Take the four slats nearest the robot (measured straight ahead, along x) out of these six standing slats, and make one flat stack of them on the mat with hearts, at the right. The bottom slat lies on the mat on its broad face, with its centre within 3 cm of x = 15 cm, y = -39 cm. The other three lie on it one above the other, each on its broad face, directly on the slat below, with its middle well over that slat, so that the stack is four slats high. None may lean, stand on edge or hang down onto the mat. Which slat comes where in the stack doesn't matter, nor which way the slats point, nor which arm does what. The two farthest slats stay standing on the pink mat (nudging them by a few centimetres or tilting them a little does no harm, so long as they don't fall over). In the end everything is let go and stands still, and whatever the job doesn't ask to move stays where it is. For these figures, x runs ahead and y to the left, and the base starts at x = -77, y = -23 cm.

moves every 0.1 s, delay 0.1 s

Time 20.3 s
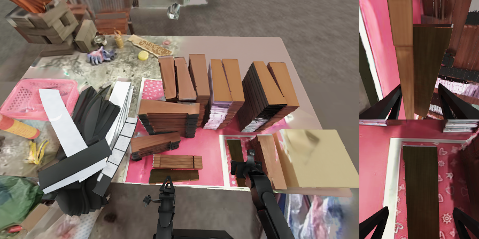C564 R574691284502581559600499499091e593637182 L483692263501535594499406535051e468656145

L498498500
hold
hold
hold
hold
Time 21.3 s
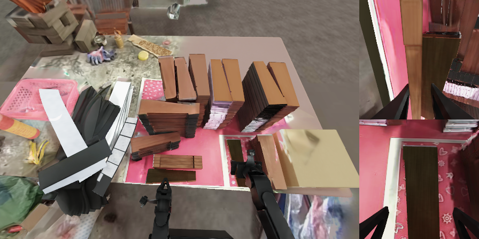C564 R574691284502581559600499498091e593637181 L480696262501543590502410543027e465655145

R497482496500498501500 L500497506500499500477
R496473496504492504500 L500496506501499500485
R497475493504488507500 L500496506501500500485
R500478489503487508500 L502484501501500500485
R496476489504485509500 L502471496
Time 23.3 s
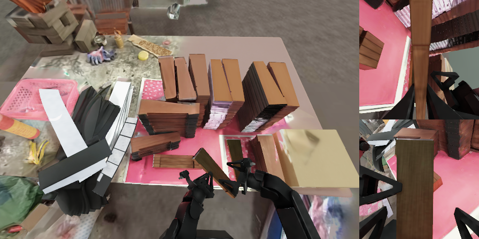C564 R543668268420550533555539574095e605634181 L530668268555540573551415509016e459645170

R487513499 L498495507
R493504502 L499494507
R494499502 L499494507
R495496503 L499494506
R494496503 L500495505
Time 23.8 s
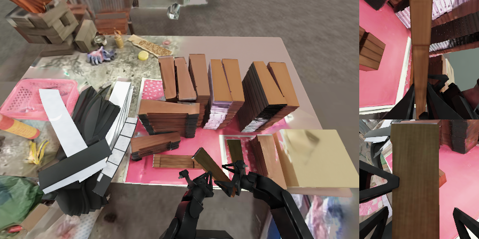C564 R540674267420551532555540573091e603634182 L530668268555540573552415509016e459645170

R495496503 L500497503
R495496502 L500498501
R495497501
R498499501
hold
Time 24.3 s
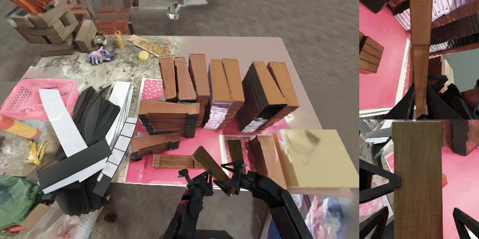C564 R539673268420550532555540574091e602634183 L529667269554540574552415508016e459644171

hold
hold
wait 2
R499499498500500500490
R498497496500500500490
R497497496500500501460
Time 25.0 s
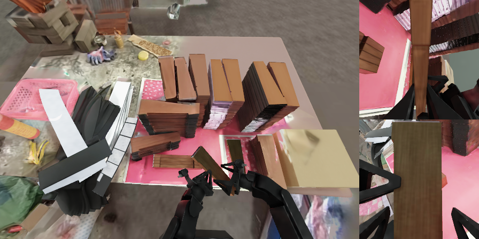C564 R539673268420551532555539574084e602633183 L529667269554540574552415508016e459644171

R496495498501500501464
R499501498500500501477
R501502498500501501481 L502500499
R502502498499501500481 L501500498500501500523
R501502498500501500481 L500499497500501500523
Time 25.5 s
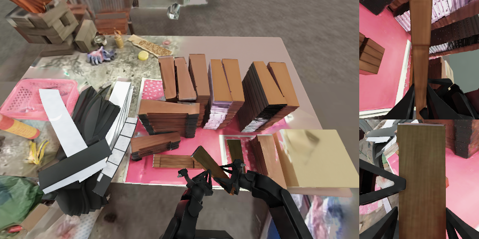C564 R538671268420551531554539575064e602634183 L529666270554540574552415508017e458645171

R507502503 L491495489500499499519
R512500509500502499490 L479496480499496499500
R524504516498509494490 L464498477499490496500
R534506520497515490490 L456503478498484492500
R539501519499518488490 L451512483497480491500
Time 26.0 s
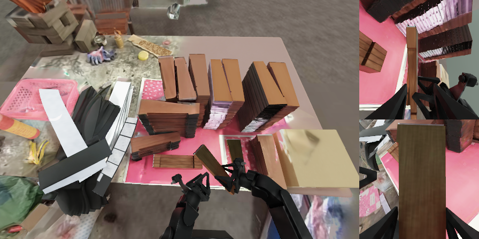C564 R542675271425556536562539568064e602634182 L521660265549536580547412511038e455647164

R541501516499520486490 L449517487496479490500
R541509510498522485490 L450523494496478489500
R541510510498523485490 L452526498496477488500
R536509509499522486490 L462532503495478487500
R531511510499522486490 L465540505494479489500
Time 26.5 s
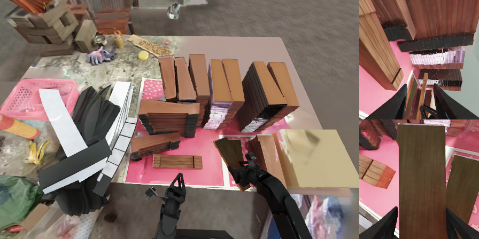C564 R563681278463575555592520534064e602638177 L495662266521529593522405524038e457652150

R520515507498519488490 L475544509493481490500
R510520505497516490490 L484544512493483490500e530503508
R506524503497512493490 L497537513495491493500
R504523502497508495490 L503526514497497497500
R502509505499504496490 L501519506496500500500
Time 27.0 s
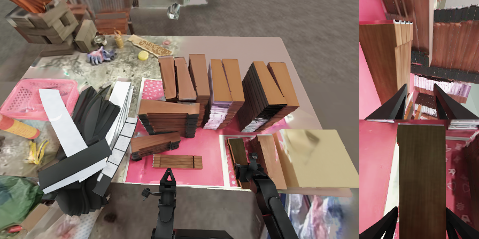C564 R575691280496581558600502503064e597639177 L485675272501531595501405531038e468654151

R499497508 L502516499496500499500
R498490509 L502511497
R498490509 L502511497
R498491507 L502510497
R498491507 L502510497
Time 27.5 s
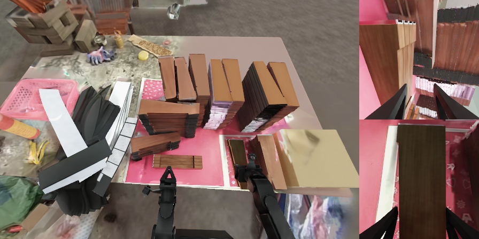C564 R575694280499582557600500501064e595639178 L485678274500532595501405532038e468654153

R498493506 L502507498
R498496503 L502505498
L501503499
L501503499
L500502499
